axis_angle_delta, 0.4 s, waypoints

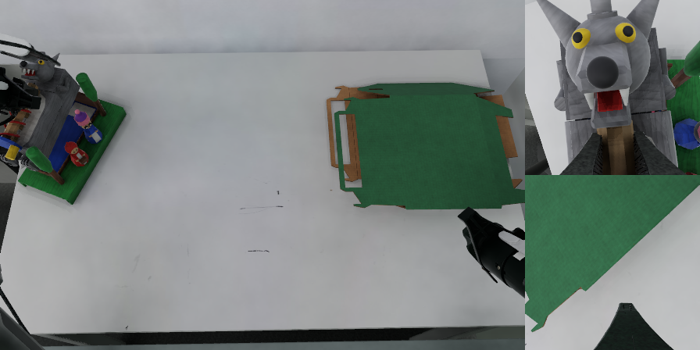R 220 -303 178, 63 9 -77, -53 -68 -51, 0. L 479 425 163, 52 -18 -84, -33 -94 0, 19. Camera 4 -3 850, 42 1 -91, 0 -100 -1

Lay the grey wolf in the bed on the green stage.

right position: 0.7 0.5 -0.4; rotation: 0.97 0.17 0.15 1.8
left position: 0.3 -0.2 0.7; rotation: -0.45 -0.87 0.20 1.8; gripper: 0.0
